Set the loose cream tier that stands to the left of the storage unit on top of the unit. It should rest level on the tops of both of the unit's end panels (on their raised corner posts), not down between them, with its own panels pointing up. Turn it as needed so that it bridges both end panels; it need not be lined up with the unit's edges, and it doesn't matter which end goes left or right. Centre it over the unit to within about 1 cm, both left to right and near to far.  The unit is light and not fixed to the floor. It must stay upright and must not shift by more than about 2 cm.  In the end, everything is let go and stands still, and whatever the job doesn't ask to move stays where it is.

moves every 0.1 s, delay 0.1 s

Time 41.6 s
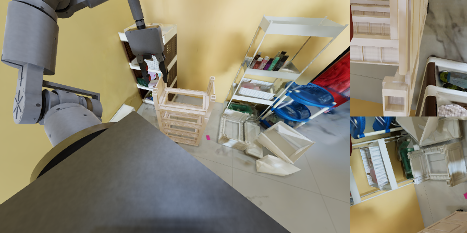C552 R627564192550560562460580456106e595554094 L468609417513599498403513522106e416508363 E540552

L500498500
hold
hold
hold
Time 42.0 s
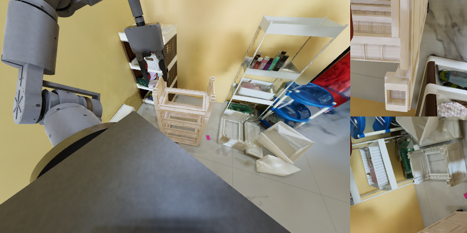C552 R627564192550560562460580456106e595554094 L468607417513599498403513522106e417508362 E540552

hold
hold
hold
hold
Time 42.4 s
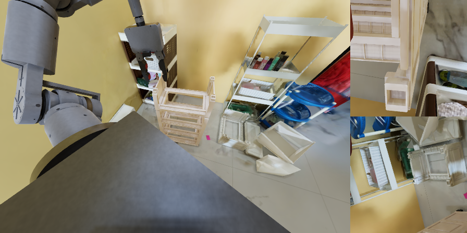C552 R627564192550560562460580456106e595554094 L468607417513599498403513522106e417508362 E540552

hold
hold
hold
hold
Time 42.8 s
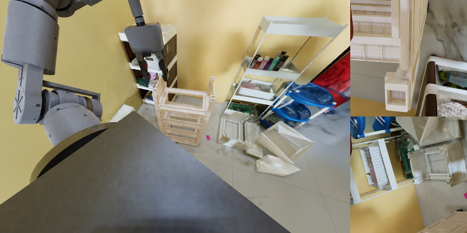C552 R627564192550560562460580456106e595554094 L468607417513599498403513522106e417508362 E540552

hold
hold
hold
hold
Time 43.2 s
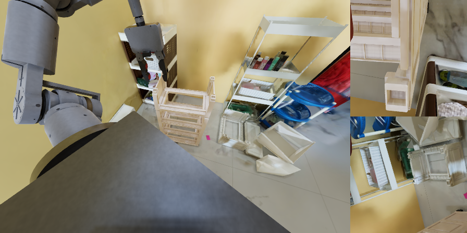C552 R627564192550560562460580456106e595554094 L468607417513599498403513522106e417508362 E540552

done
